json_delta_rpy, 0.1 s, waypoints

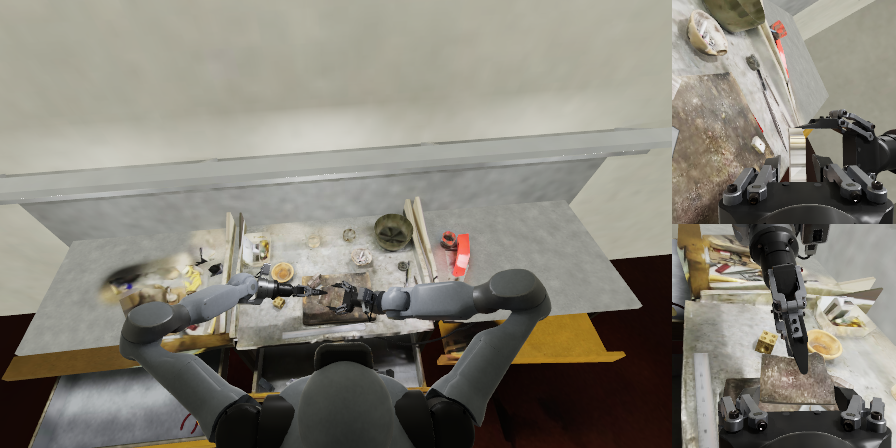R 455 37 156, 40 73 -55, 91 -26 32, 75. L 464 59 165, 5 -94 -32, -39 -32 86, 34. Camera -89 4 1258, 63 0 -78, -3 -100 -2

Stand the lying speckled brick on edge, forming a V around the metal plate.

{"right": {"position": {"x": 0.2, "y": -0.2, "z": 0.0}, "rotation": {"roll": -0.5, "pitch": 0.2, "yaw": -0.2}, "grip": 0.68}, "left": {"position": {"x": -1.3, "y": -1.3, "z": -1.6}, "rotation": {"roll": -0.2, "pitch": -0.1, "yaw": -0.4}, "grip": 0.37}}
